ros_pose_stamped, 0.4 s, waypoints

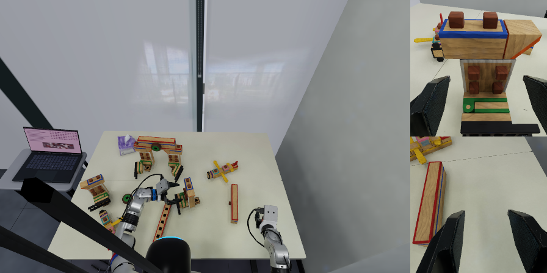R 270 -348 151, 82 -12 -55, -15 -99 -1, 41. L 381 18 143, 24 -92 -29, -97 -26 1, 73. Camera -62 -68 1000, 68 -4 -73, -3 -100 2
right_pose: {position: {x: 0.2700, y: -0.3484, z: 0.1509}, orientation: {x: 0.879, y: -0.071, z: 0.471, w: 0.031}}
right_gripper: {position: 0.0410}
left_pose: {position: {x: 0.3812, y: 0.0184, z: 0.1433}, orientation: {x: 0.640, y: -0.487, z: 0.469, w: 0.365}}
left_gripper: {position: 0.0728}

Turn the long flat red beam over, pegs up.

right_pose: {position: {x: 0.2700, y: -0.3483, z: 0.1509}, orientation: {x: 0.879, y: -0.071, z: 0.471, w: 0.031}}
left_pose: {position: {x: 0.3430, y: 0.0318, z: 0.1968}, orientation: {x: 0.582, y: -0.594, z: 0.440, w: 0.339}}
left_gripper: {position: 0.0470}
